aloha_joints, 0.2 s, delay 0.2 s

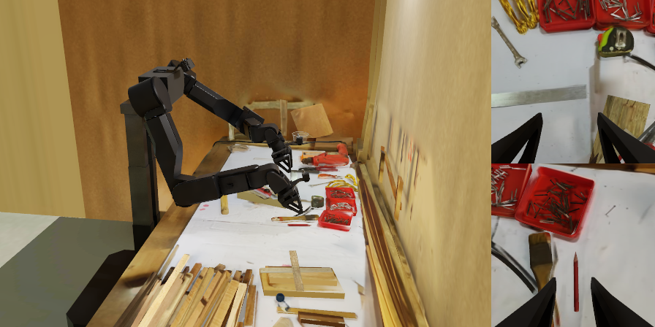R joints -24 11 -1 -81 -12 5 68, 554 -264 69, 61 4 -79, 7 -100 0, 37. L joints 55 -11 -76 89 47 67 -71, 508 16 120, 47 -4 -88, -7 -100 1, 57. Camera 539 -1823 807, -11 93 -34, 99 12 0
[0.959, -0.197, -1.329, 1.548, 0.816, 1.167, -1.248, 0.57, -0.412, 0.194, -0.009, -1.421, -0.203, 0.094, 1.183, 0.37]

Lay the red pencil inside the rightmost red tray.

[0.959, -0.196, -1.330, 1.548, 0.814, 1.167, -1.248, 0.57, -0.394, 0.193, -0.005, -1.361, -0.196, 0.095, 1.107, 0.38]
